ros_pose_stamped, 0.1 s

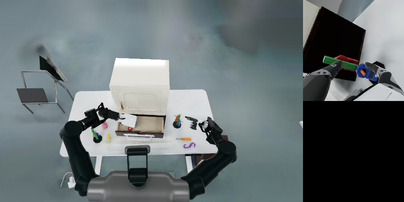R 515 -316 117, 55 77 -31, 21 -49 -85, 40, tips 10 108 204, 8 174 212, -5 121 139, -23 127 137, -41 133 146. L 413 96 161, 19 -1 -98, -16 -99 -2, 29, tips 4 109 200, 6 166 204, 14 120 137, 31 123 129, 49 129 136. Camera -140 -47 1267, 57 0 -82, 2 -100 1
right_pose: {position: {x: 0.5149, y: -0.3165, z: 0.1170}, orientation: {x: -0.807, y: 0.059, z: -0.306, w: 0.503}}
right_gripper: {position: 0.0398}
right_thumb: {thumb_x: 0.0099, thumb_y: 0.1078, thumb_z: 0.2035}
right_index: {index_x: 0.0077, index_y: 0.1738, index_z: 0.2115}
right_middle: {middle_x: -0.0050, middle_y: 0.1209, middle_z: 0.1389}
right_ring: {ring_x: -0.0228, ring_y: 0.1270, ring_z: 0.1367}
right_little: {little_x: -0.0410, little_y: 0.1330, little_z: 0.1457}
left_pose: {position: {x: 0.4128, y: 0.0956, z: 0.1614}, orientation: {x: -0.992, y: 0.083, z: -0.094, w: 0.003}}
left_gripper: {position: 0.0292}
left_thumb: {thumb_x: 0.0044, thumb_y: 0.1086, thumb_z: 0.1996}
left_index: {index_x: 0.0059, index_y: 0.1665, index_z: 0.2042}
left_middle: {middle_x: 0.0144, middle_y: 0.1196, middle_z: 0.1367}
left_ring: {ring_x: 0.0307, ring_y: 0.1231, ring_z: 0.1293}
left_little: {little_x: 0.0493, little_y: 0.1289, little_z: 0.1360}

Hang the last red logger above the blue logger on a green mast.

right_pose: {position: {x: 0.5149, y: -0.3166, z: 0.1170}, orientation: {x: -0.807, y: 0.059, z: -0.306, w: 0.502}}
right_gripper: {position: 0.0451}
right_thumb: {thumb_x: 0.0099, thumb_y: 0.1081, thumb_z: 0.2035}
right_index: {index_x: 0.0077, index_y: 0.1733, index_z: 0.2115}
left_pose: {position: {x: 0.4127, y: 0.0958, z: 0.1644}, orientation: {x: -0.992, y: 0.083, z: -0.095, w: 0.002}}
left_gripper: {position: 0.0000}
